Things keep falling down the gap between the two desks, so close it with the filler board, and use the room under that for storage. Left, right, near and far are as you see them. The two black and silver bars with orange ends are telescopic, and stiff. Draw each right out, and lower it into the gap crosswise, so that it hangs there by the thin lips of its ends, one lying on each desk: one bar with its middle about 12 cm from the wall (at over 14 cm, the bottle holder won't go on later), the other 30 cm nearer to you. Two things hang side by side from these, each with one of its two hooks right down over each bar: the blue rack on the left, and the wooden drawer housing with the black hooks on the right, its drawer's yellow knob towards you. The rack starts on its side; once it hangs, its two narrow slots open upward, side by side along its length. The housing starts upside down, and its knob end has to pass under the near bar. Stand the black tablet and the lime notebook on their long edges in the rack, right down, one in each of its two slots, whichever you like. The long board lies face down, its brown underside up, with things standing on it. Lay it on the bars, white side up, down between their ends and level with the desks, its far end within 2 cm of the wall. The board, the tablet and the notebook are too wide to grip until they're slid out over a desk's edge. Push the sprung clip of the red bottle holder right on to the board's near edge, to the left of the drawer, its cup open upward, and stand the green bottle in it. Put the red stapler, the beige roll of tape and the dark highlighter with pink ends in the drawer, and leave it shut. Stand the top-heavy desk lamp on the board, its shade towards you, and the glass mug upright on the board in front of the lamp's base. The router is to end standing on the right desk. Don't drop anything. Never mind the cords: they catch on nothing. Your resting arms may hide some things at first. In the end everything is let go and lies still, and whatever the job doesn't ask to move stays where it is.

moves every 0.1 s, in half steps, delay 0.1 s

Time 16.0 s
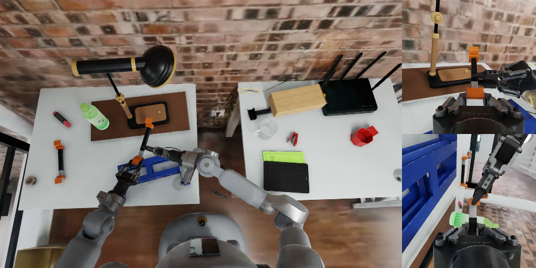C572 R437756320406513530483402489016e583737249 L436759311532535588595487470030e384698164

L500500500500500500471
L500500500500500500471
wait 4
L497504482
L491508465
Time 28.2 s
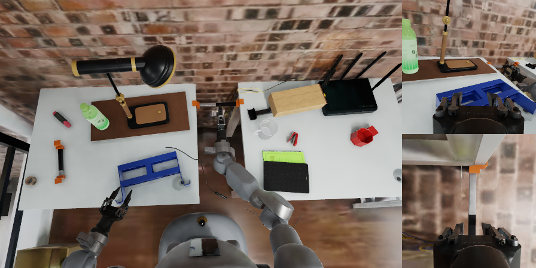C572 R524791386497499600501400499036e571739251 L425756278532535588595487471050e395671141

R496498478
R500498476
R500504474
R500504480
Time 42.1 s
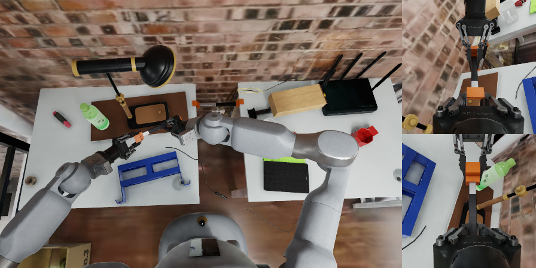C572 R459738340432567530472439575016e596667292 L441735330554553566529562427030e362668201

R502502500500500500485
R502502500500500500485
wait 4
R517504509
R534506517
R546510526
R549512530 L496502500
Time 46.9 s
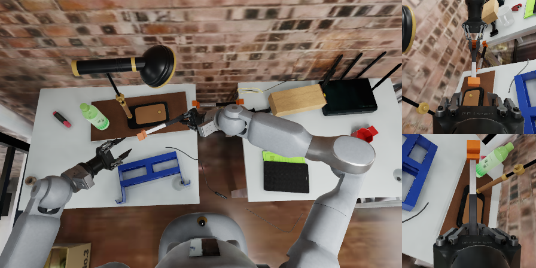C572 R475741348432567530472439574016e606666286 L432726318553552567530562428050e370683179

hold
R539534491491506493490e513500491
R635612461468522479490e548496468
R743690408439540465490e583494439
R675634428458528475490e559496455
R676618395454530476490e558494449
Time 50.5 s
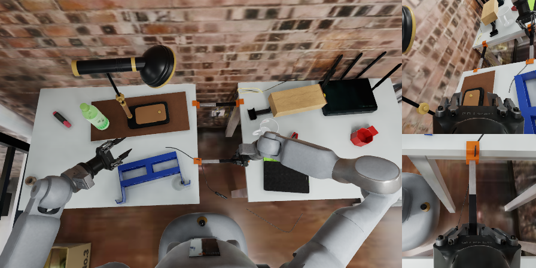C572 R537794315462593500499500600016e623669272 L432726318553552567530562428050e370683179

hold
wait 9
R502504500502500498522
R502504500502500498522
R500502498500500500518
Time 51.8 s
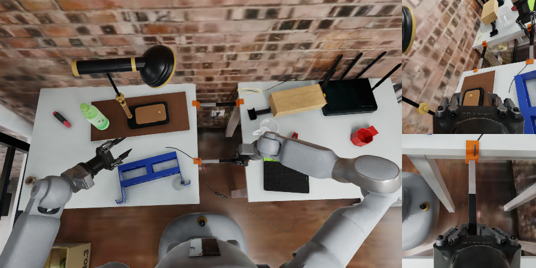C572 R537794315463593500499499600025e623668272 L432726318553552567530562428050e370683179

R498500498500500500505
hold
hold
hold
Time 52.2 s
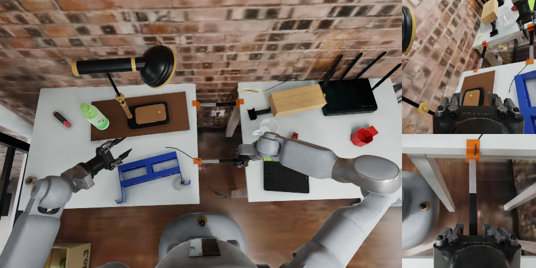C572 R537795315463593500499499600036e623668272 L432726318553552567530562428050e370683179

R510472501
R522444500
R528428504
R528430502
R518458503
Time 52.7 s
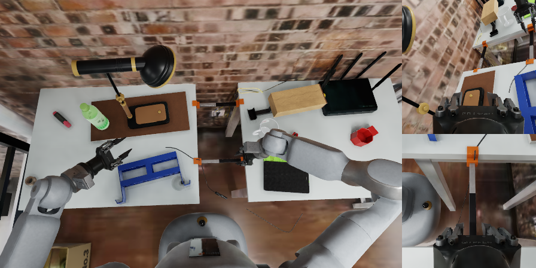C572 R541784314463593500499499600036e627663268 L432726318553552567530562428050e370683179

R508486503
hold
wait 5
L504506498498504504500e495494506
L513526489493512517500e486478523
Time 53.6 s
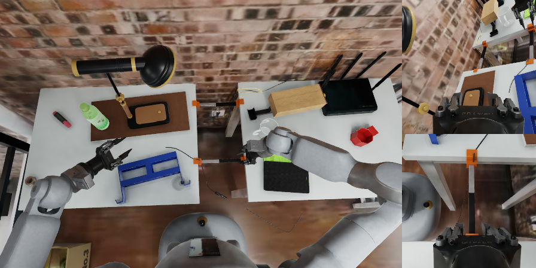C572 R543781315463593500499499600036e629661265 L432726318553553566529562427050e369682180

L522552476488524531500e474456546
L531574463485536543500e467438569
L528590456484544555500e467426593
L524596448485552563500e473420613
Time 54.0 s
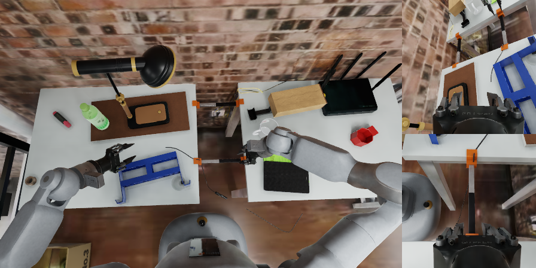C572 R543781315463593500499499600036e629661265 L436738313548571551497560420050e365673192

L518594444485558565500e485420630
L510588447487562565500e500426643
L507576457493562563500e516436647
L503562468497562560500e530446646
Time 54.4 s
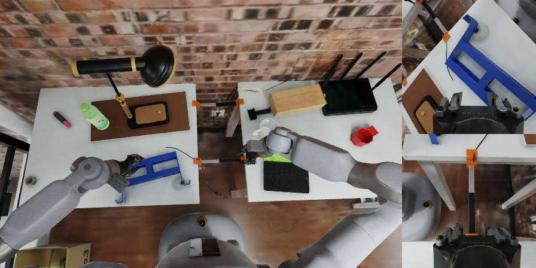C572 R543781315463593500499499600036e629661265 L438756303524593528439537430050e363657219

L510548477498560552500e541460639
L519536488501554542500e548474622
L520526494503544534500e546484601
L519520492502532524500e538492573
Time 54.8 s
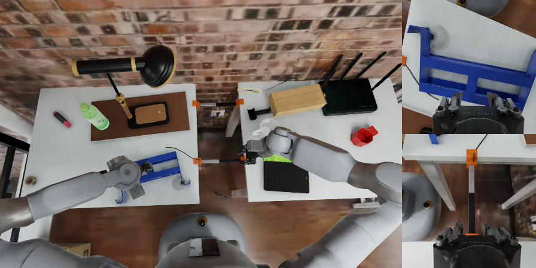C572 R543781315463593500499499600036e629661265 L441765301499597524407508463050e371649245

L516512497503520512500e524496542
L508504499500508504500e509498515
hold
hold
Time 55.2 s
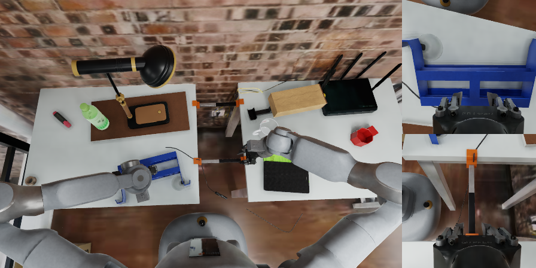C572 R543781315463593500499499600036e629661265 L443767300494596526403500475050e375648254

hold
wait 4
L497522506
L495540512
L491544513
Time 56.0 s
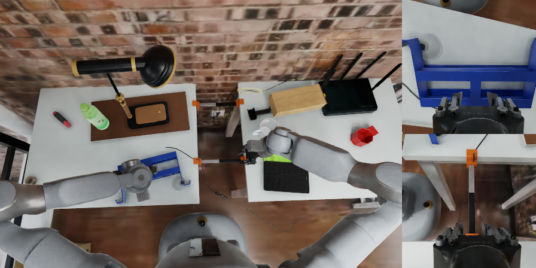C572 R543781315463593500499499600036e629661265 L444770301494597525403501475050e376649255

L493536513
L493528509
L495522506
L497518506
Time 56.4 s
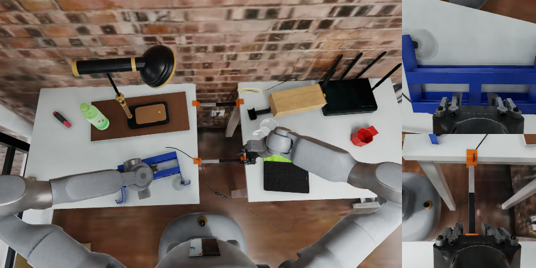C572 R543781315463593500499499600036e629661265 L443777303494597525403500475050e378652258

L498516506
L496516504
L496516504
L496514504
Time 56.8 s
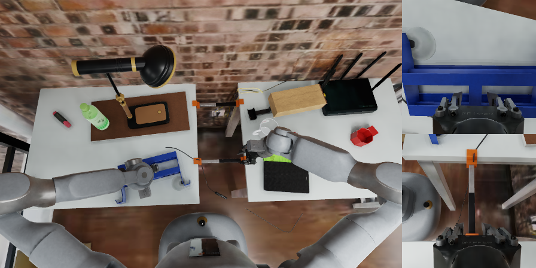C572 R543781315463593500499499600036e629661265 L442780304494597525403500475050e379653260

L498510504
L498504502502498500460
L498502500502500500460
L500502498500500500460
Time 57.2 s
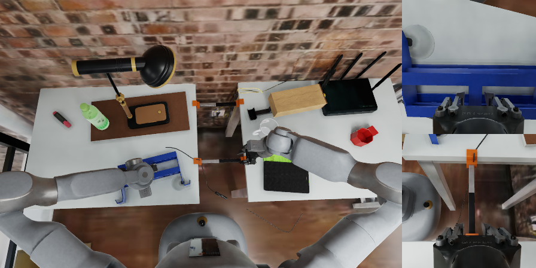C572 R543781315463593500499499600036e629661265 L442781305494596526403500475032e379654261

L500500496500500500477
L500500496500500500477
L500500496500500500477
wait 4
L500488500
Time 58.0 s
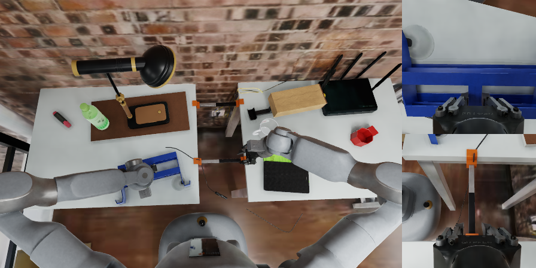C572 R543781315463593500499499600036e629661265 L442781304494596526403500475024e379653260

L500476500
L502442506
L505414510
L509438513
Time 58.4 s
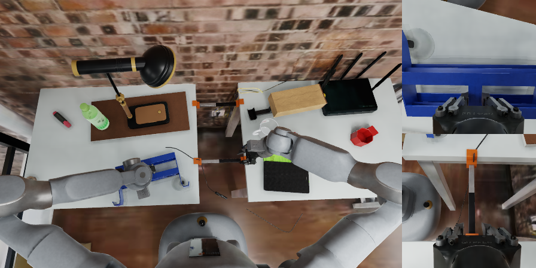C572 R543781315463593500499499600036e629661265 L441772303493597524403499474024e377651257

L507478509
L502496504
L500496506
L500496506
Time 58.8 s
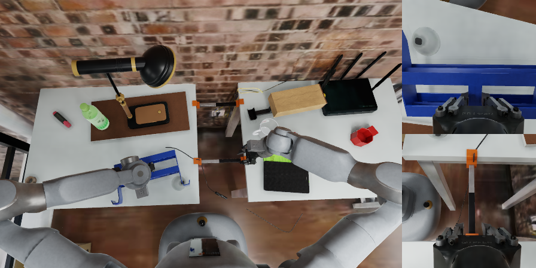C572 R543781315463593500499499600036e629661265 L442770303494596525403500475024e376649255

L500496506
L500496506
L500496506
L500498504
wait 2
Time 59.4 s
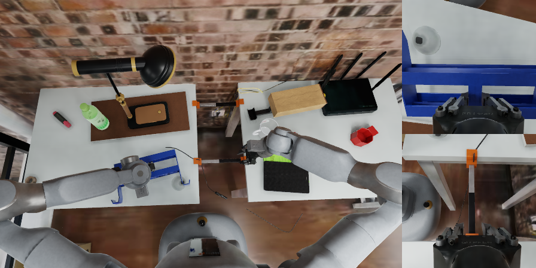C572 R543781315463593500499499600036e629661265 L442769304494596526403500475024e376649255

hold
L500500502500498500490e502500502
L497500506498492498490e502500504
L495504510494484497490e502500504
L495502518493476493490e504502506
L496502522491470491490e505502508
L498500526489464489490e505502510
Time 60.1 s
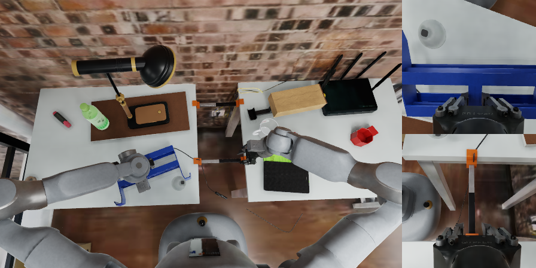C572 R543781315463593500499499600036e629661265 L441770306495598520408503462024e376649256

L503496534487460485490e507504509
L509490539486456481490e507504509
L518484547486452479490e507504511
L526476552486450475490e509504513
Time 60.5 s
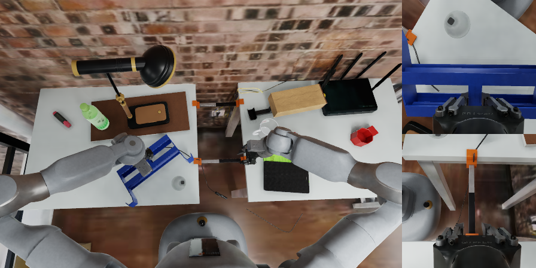C572 R543781315463593500499499600036e629661265 L444768312505600507427508432024e378649258

L533468558486450473490e507504511
L539458565488448471490e507506511
L548450570487450467490e509506513
L550442574487452465490e509504513
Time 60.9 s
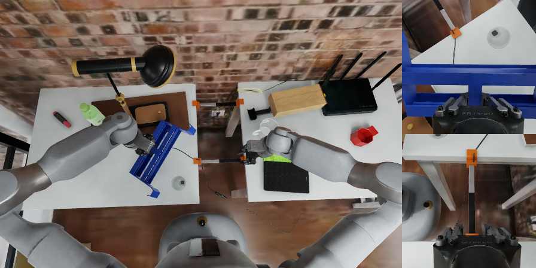C572 R543781315463593500499499600036e629661265 L453759323526597501459512409024e379650260

L546436576487454467490e509506513
L544430577489458467490e507506511
L542428573489464467490e507504509
L534430569491468469490e507504509
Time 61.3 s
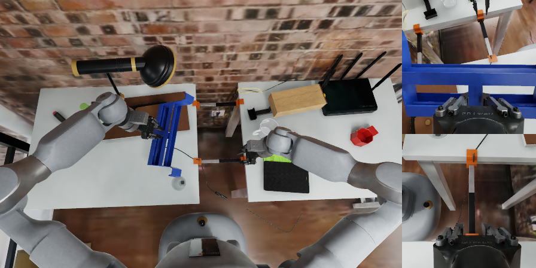C572 R543781315463593500499499600036e629661265 L462747335546589503488510401024e380651261

L527434562492472473490e505504508
L520444553494478476490e504504506
L517458537497486482490e504502506
L510478521497492490490e502502504
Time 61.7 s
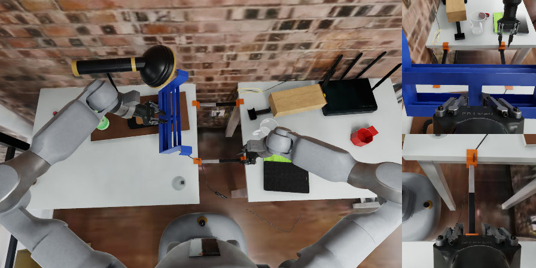C572 R543781315463593500499499600036e629661265 L468734346561579509507505400024e381652263

L507492509e502502502
L504498502
hold
L504498500
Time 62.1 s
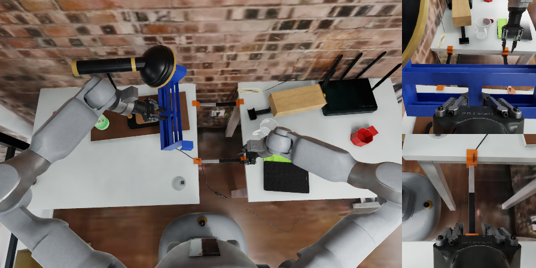C572 R543781315463593500499499600036e629661265 L468733348563577510510504401024e381652263

L504498500
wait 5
R491492511506494500500e497496506
R469466543520480498500e484480519
R435428584542462497500e467458539
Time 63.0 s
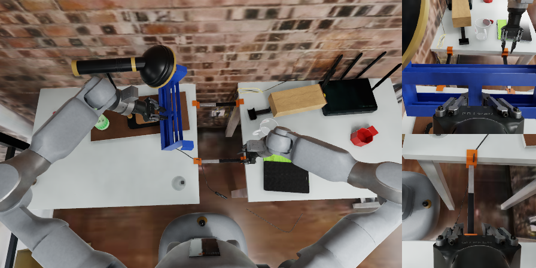C572 R542779316464593502495495600036e628659267 L469732348563577509510504401024e381652263

R401388612560448493500e452434550
R371354613570436492500e438414551
R350328599575426490500e428396546
R341316571577422486500e421384535
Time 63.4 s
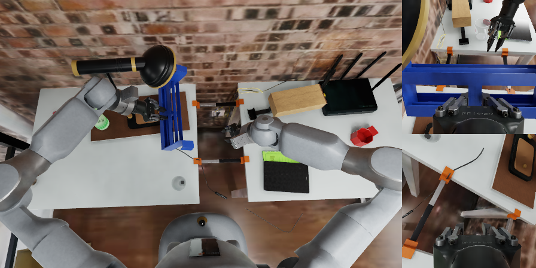C572 R521755338462588529457456578036e618646275 L469732348563577509510504401024e381652263

R340322535575422484500e417380519
R356344500567426483500e422386504
R382378476553436484500e431400492
R413414469539452485500e445424488
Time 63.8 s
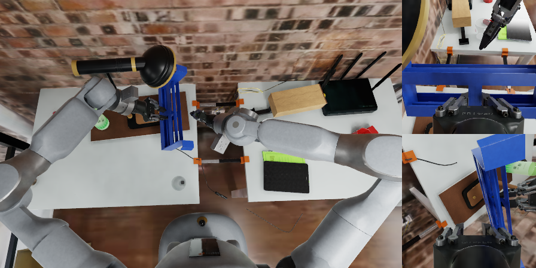C572 R490722343450573547424437515036e603624279 L469732348563577509510504401024e381652263

R452452478523472490500e465454491
R481482488508488495500e486482495
R498498498
hold
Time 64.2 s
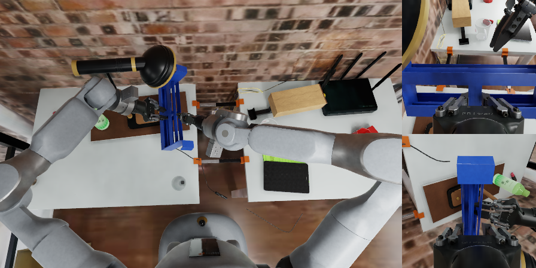C572 R482713339445569547419442492036e597615277 L469732348563577509510504401024e381652263

hold
hold
hold
R500498502502500500536
R504496504502502498536
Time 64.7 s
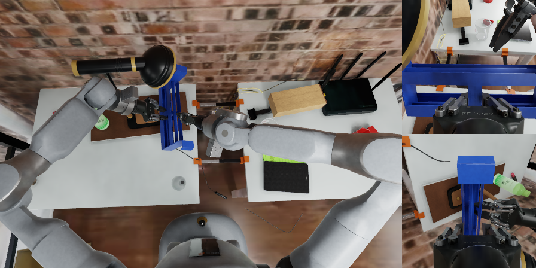C572 R482713339446569547419442492041e596615277 L469732348563577509510504401024e381652263

R487518517500502500525
R472536526500500500508
R476536522
R482528520
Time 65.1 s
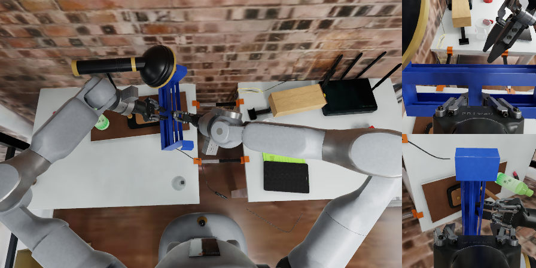C572 R478718343446570548418443492071e592617281 L469732348563577509510504401024e381652263

R482526520
R483526515
R487520513
R491516513
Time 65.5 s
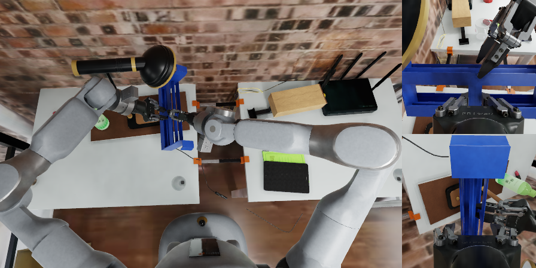C572 R475721346446569548419443492071e588620284 L469732348563577509510504401024e381652263

R495512508
R497510506
R495510506e501518510
R493512509e501522512
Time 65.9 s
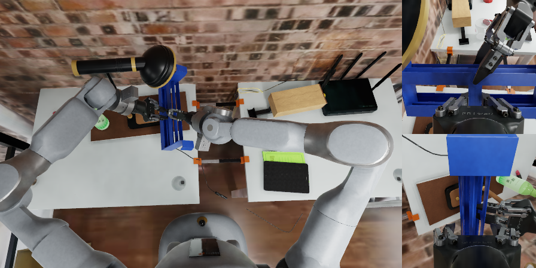C572 R474724347446569548418443492071e586621286 L469732348563577509510504401024e381652263

R493512509
R495508508
R496504504500500500460
R498500502500500502460
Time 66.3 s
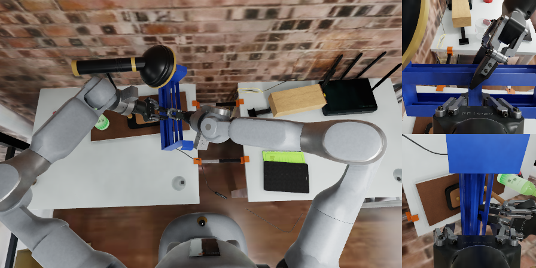C572 R473726349447570548418443492066e585624288 L469732348563577509510504401024e381652263

R498500500500500502460
R500502500500500500460
R500502500500500500460
R500500500500500500460
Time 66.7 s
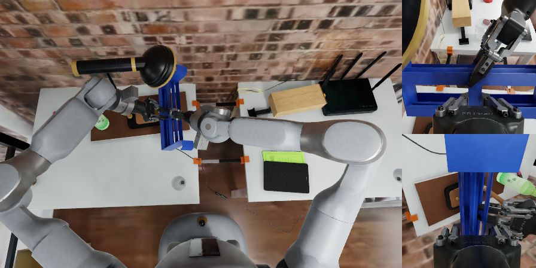C572 R472726349446569548419442492046e585624288 L469732348563577509510504401024e381652263

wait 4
L500500500500500500523
L500500500500500500523
L500500500500500500519
L498502500500500500506
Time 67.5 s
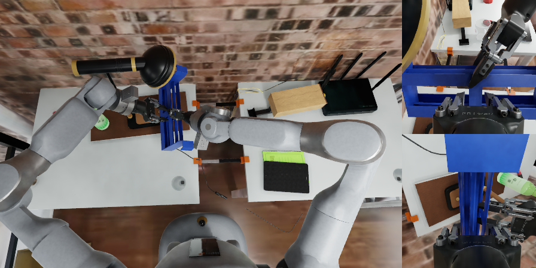C572 R472726349446570548419442492046e585625288 L469732348563577509510504401042e381652263

hold
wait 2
L476476496
L453448492
L444432497
